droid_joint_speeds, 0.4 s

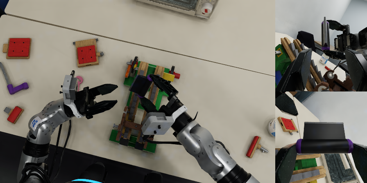R joints -59 -75 52 -27 27 -2 2, 316 -25 202, 58 81 -12, 54 -26 80, 68. L joints -21 30 9 -16 -69 38 -39, 285 55 182, 41 -85 33, -85 -22 47, 46. Camera 143 -40 808, 25 6 -97, 23 -97 0

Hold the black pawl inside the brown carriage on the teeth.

[0.01, 0.00, -0.01, 0.00, 0.00, 0.00, 0.01, 0.67, 0.00, 0.00, 0.00, 0.00, 0.00, 0.00, 0.01, 0.44]
